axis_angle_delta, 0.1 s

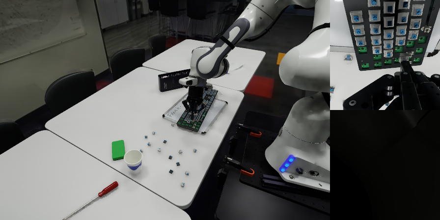R 414 -146 72, -9 35 -93, -100 -4 8, 2. Camera 154 567 689, 41 -68 -60, -87 -50 -2

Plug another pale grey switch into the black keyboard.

position: 0.2 -0.3 0.0; rotation: 0.79 -0.22 0.57 2.6; gripper: 0.0
